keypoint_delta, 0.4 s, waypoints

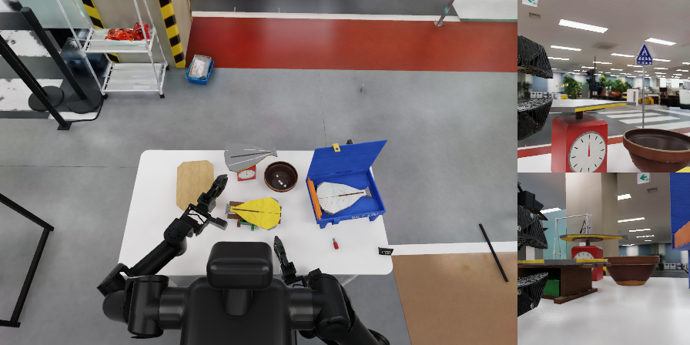R 101 1304 411, -33 1 95, 0 100 -1, 31. L -119 1185 648, 50 -1 87, 1 100 0, 25. Camera 1374, 2 87 49, 100 -2 0

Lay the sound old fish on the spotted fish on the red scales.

R487500547501494501501503501 L500500500501505500501496500
